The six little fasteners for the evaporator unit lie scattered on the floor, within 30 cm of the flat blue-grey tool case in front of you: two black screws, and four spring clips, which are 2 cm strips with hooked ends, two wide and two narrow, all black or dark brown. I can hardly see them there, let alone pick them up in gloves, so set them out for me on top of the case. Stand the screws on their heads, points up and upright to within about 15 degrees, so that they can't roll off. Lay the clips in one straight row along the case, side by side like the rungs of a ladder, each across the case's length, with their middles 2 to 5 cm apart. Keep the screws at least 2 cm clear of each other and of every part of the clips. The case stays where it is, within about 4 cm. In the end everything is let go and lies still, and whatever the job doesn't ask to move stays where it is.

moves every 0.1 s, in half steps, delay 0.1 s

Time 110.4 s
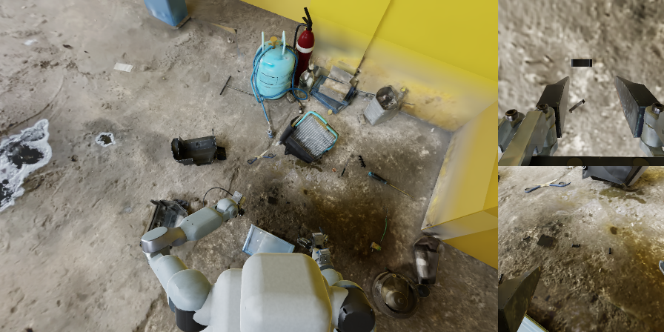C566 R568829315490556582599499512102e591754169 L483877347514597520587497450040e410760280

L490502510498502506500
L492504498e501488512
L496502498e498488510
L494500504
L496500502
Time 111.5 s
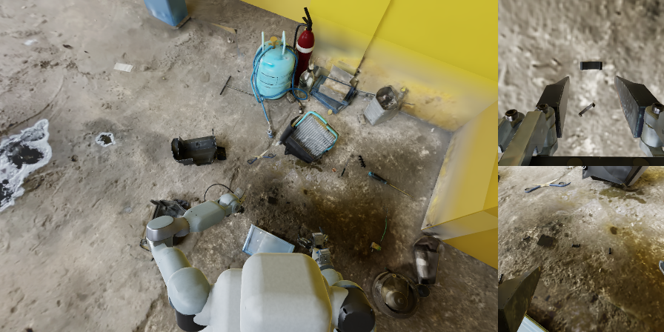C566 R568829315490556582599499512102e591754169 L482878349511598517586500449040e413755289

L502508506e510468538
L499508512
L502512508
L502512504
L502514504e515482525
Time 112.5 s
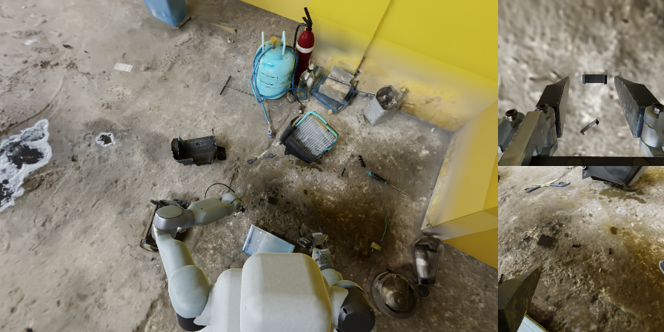C566 R568829315490556582599499512102e591754169 L482883351511598517586500449040e419749298

L502508498e513482521
L498506502
L498506500
L502506498
L504506498e511488514
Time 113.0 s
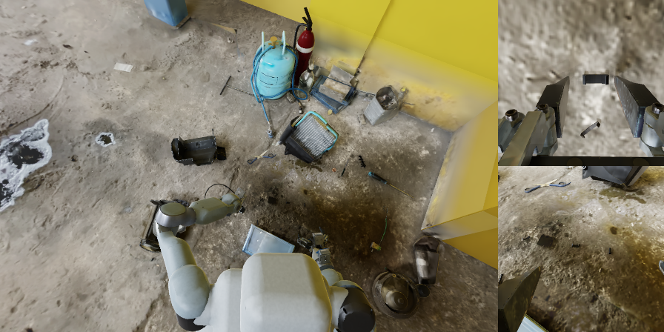C566 R568829315490556582599499512102e591754169 L482885351510598517586500449040e421748301

L504506498e511486518
L498504502
L498504500
L502504498
L504504498
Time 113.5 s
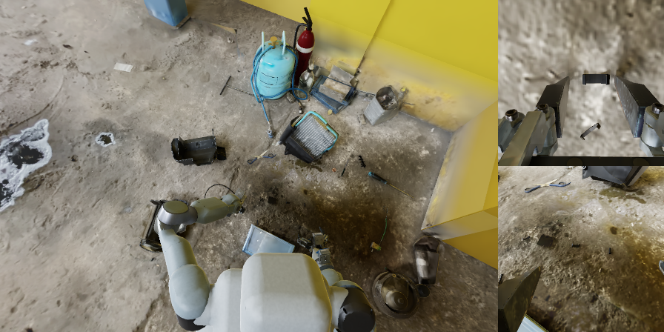C566 R568829315490556582599499512102e591754169 L482886351510598517586500449040e422746303

L502506498e511490514
L502506498e513488515
L500500500
L500500500
hold
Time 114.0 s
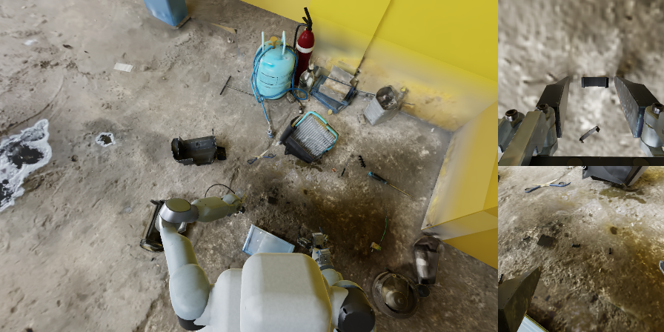C566 R568829315490556582599499512102e591754169 L483887351511598518586500449040e424745305

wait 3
L502500496
L504500494
L504500496500500500494
L502500498500500500494
L502500498500500500488
L502500498500500500488
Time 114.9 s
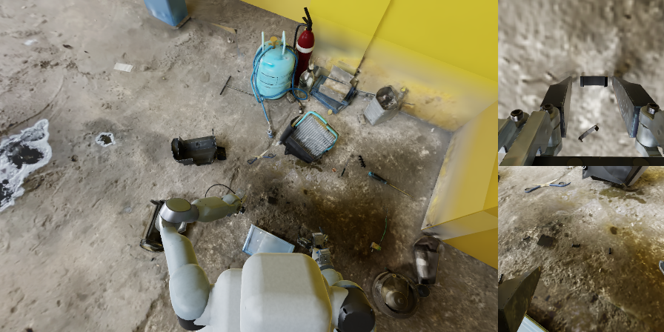C566 R568829315490556582599499512102e591754169 L483887351511598517586500449034e424745305

L502500498500500500488
L500500498500500500488
L500500500500500500488
L500500500500500500488
L500500500500500500494
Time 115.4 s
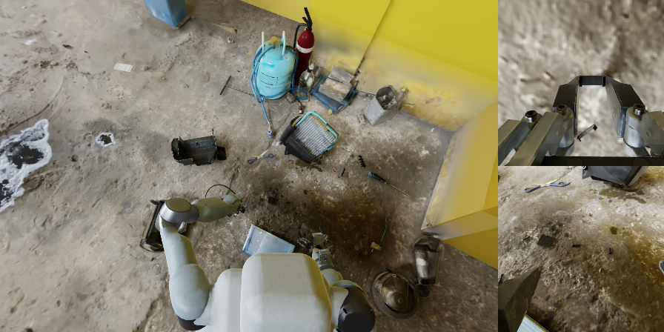C566 R568829315490556582599499512102e591754169 L483887351511598517586500449023e424745305

L500500500500500500494
L500490500500500500494
L500480500500500500504
L504460492500516500500
L507446484502530500500
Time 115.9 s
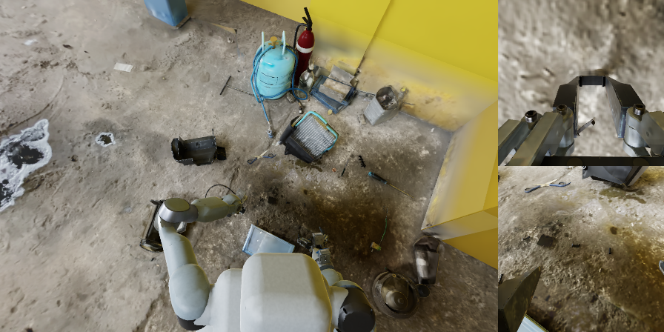C566 R568829315490556582599499512102e591754169 L483884350511598517585500447023e423743305

L515450467500536498500e485440521
L520460451498538498500e493444522
L518468445500538500500
L519474441500538500500
L521480437500538500500
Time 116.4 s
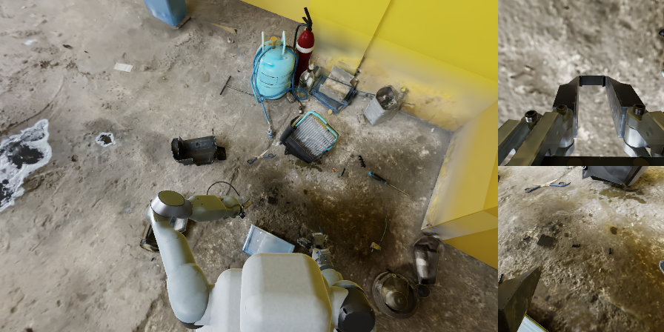C566 R568829315490556582599499512102e591754169 L487874340516598513564500423023e419731309

L521482439500536500500
L521486437498536500500e517470519
L523488437498538500500e523470521
L521490439500540500500
L519494437500538500500
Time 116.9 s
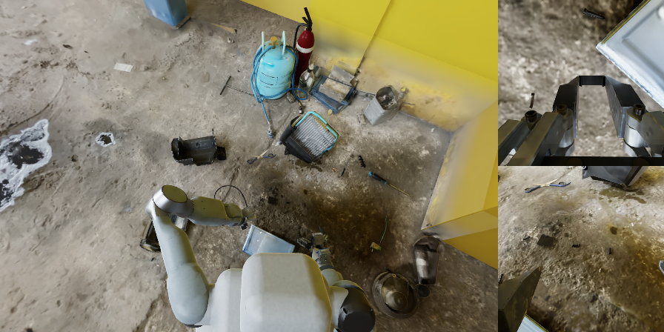C566 R568829315490556582599499512102e591754169 L492870325519598507534500406023e422725313

L521496435498536500500
L523496435498536500500
L521500441500538500500
L519502441500538500500
L516504447500536500500
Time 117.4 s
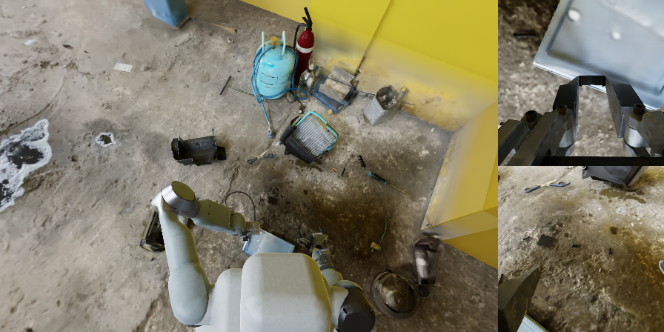C566 R568829315490556582599499512102e591754169 L497870310521598501504500400023e428723316

L512504453498534500500e543492516
L507504474498522500500e529494511
L505506482500520500500
L505508482502524500500
L505508480500524502500
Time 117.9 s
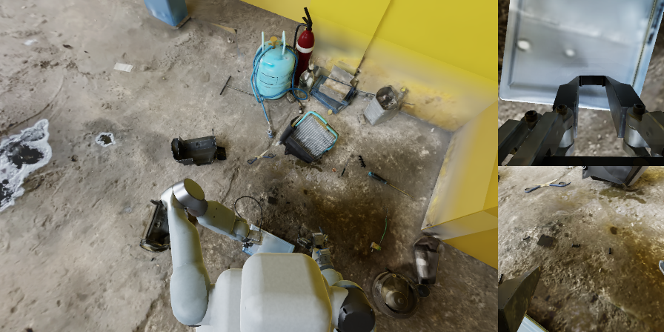C566 R568829315490556582599499512102e591754169 L501871300521598495478499402023e436722319

L500506492500512502500
L500506500502520500500e504504500
L498510500502532500500e508504502
L502512500500518500500
L502514504
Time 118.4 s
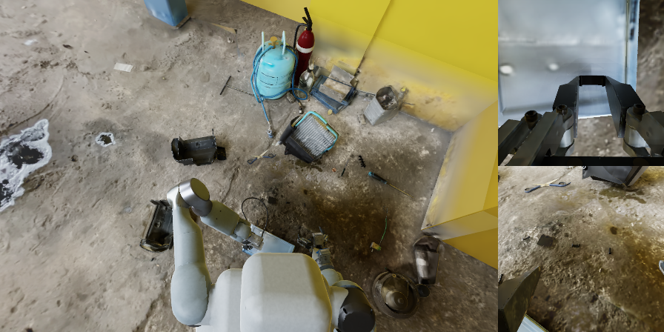C566 R568829315490556582599499512102e591754169 L501873297519598491457500410023e441723320

L498516500
L498514500e484522491
L498508502500500500515e482516491
L500502504500498500515
L502498504500500500511
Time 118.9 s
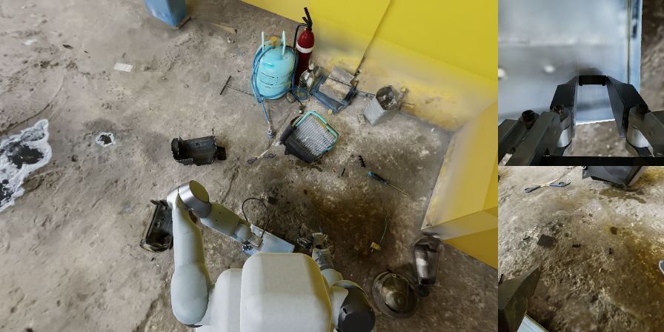C566 R568829315490556582599499512102e591754169 L501876297518598490456500410029e440727319

L502498504
L502498504
L502498506
L500500504
hold
hold
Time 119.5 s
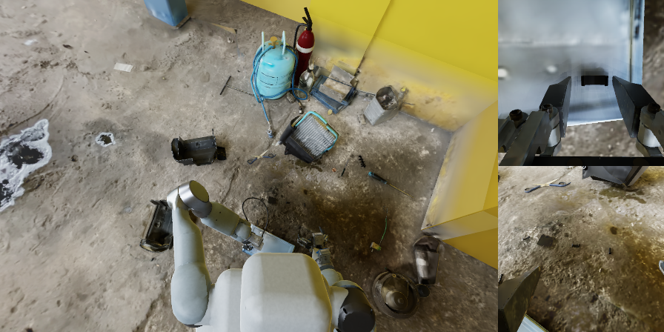C566 R568829315490556582599499512102e591754169 L502876297518598490456500410036e439726319

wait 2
L500490500
L500480500
L489474519502486504494
L476472535502474508494
L468482551502474508490
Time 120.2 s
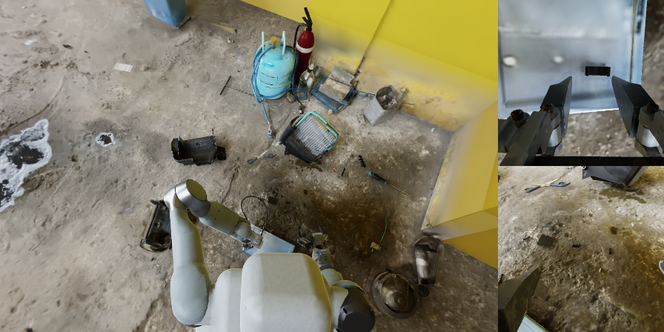C566 R568829315490556582599499512102e591754169 L500873300516598492462499408034e437724319

L465490558502478506493
L459496564504480508500
L470498547502486506500
L474502545502486504500
L464506554500482506500
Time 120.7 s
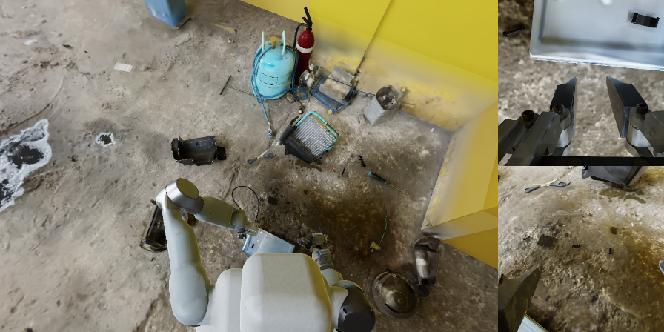C566 R568829315490556582599499512102e591754169 L491871313512599497478499402026e432721318

L457506564500480508500
L470504549502486506500
L470506547502484504500
L464512552500480506500e508496504
L459514558502480508500e514496505
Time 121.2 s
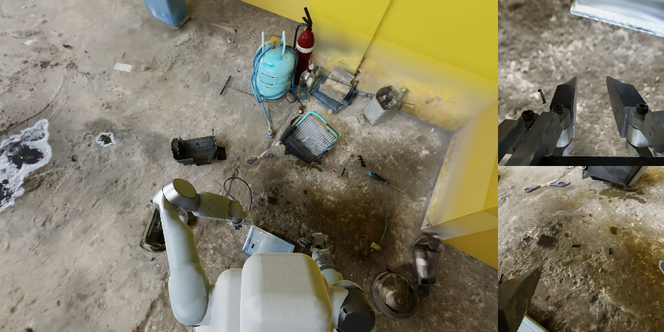C566 R568829315490556582599499512102e591754169 L483872325507600498494499400026e430720317

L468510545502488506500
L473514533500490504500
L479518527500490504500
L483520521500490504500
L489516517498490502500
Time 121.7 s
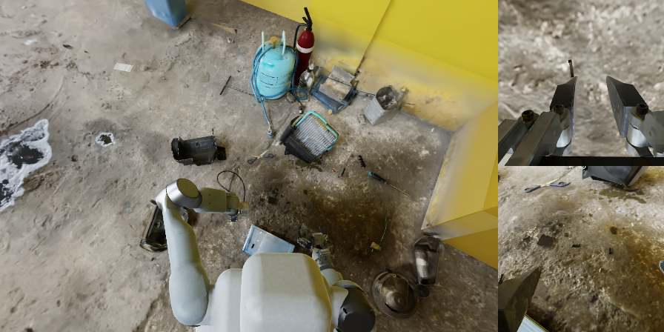C566 R568829315490556582599499512102e591754169 L476876335502600500505500400026e432721318

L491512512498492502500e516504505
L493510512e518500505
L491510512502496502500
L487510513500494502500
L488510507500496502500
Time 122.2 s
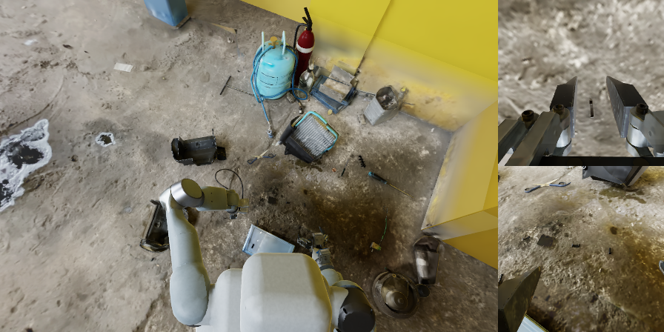C566 R568829315490556582599499512102e591754169 L474878339501600500511500401026e435723318

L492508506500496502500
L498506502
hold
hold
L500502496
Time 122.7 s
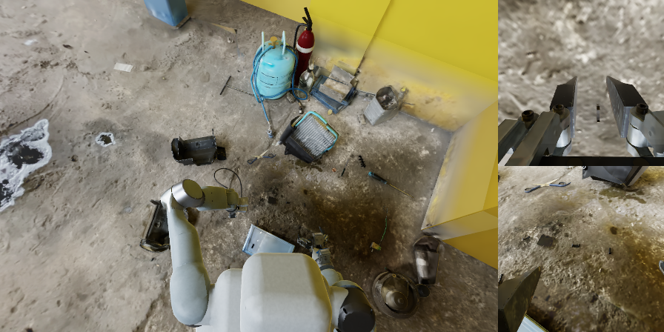C566 R568829315490556582599499512102e591754169 L473879341500600500513500401026e435724318

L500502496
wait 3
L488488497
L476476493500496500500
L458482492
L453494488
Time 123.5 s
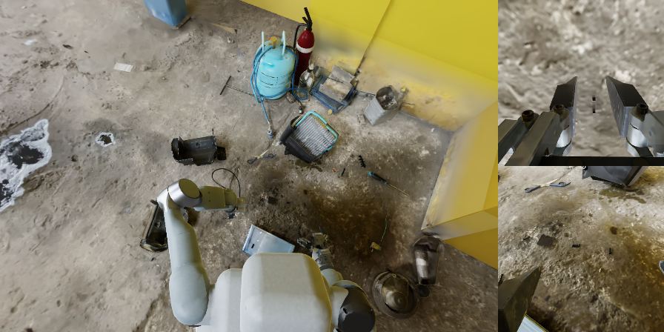C566 R568829315490556582599499512102e591754169 L470877339500600500514499401026e432722318

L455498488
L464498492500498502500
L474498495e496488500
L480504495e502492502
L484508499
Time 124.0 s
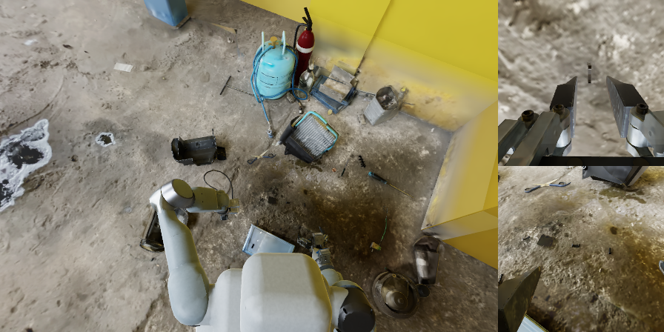C566 R568829315490556582599499512102e591754169 L461877337500600499516499401026e428720316

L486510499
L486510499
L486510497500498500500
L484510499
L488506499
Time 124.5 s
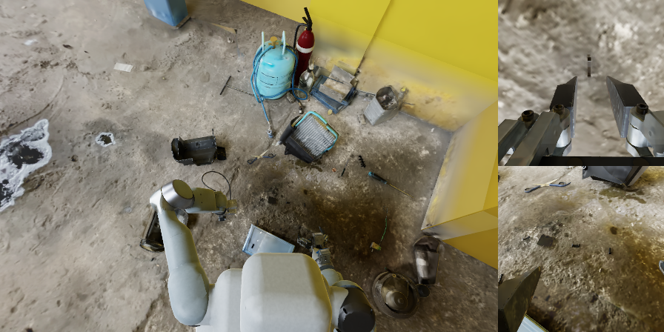C566 R568829315490556582599499512102e591754169 L459878336500600499516499401026e427720316

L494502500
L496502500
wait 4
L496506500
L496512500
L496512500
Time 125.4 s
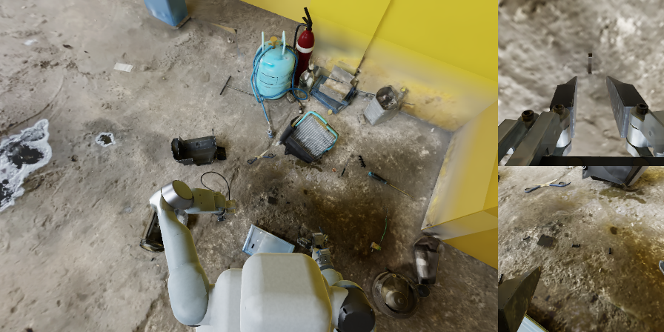C566 R568829315490556582599499512102e591754169 L457880336500600499517499401026e427721316

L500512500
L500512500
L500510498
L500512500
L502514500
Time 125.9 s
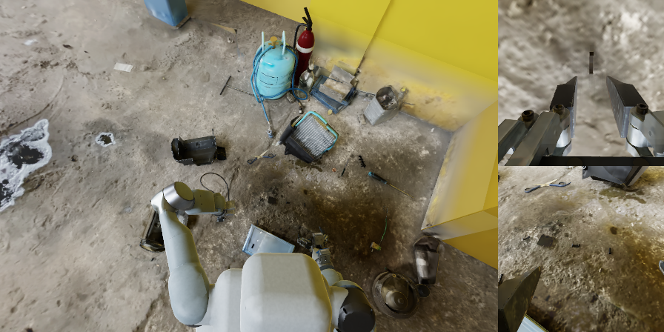C566 R568829315490556582599499512102e591754169 L457883336499600499517499401026e428724316

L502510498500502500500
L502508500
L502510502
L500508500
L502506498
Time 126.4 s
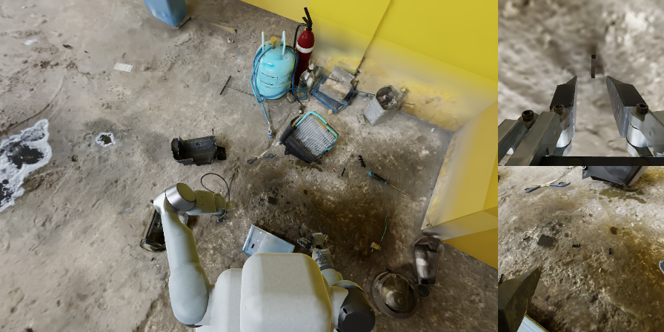C566 R568829315490556582599499512102e591754169 L457885336499600500516500401026e429726315

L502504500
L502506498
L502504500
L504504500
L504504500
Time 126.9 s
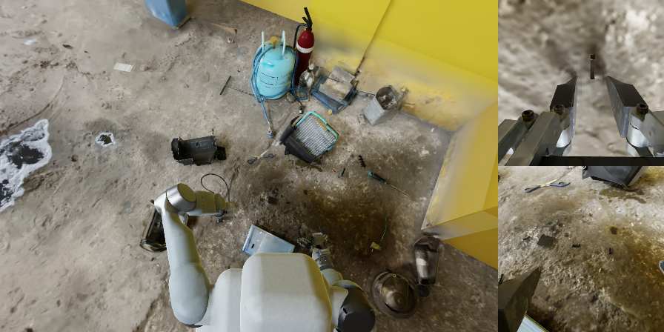C566 R568829315490556582599499512102e591754169 L456887336499600499516500401026e429727315

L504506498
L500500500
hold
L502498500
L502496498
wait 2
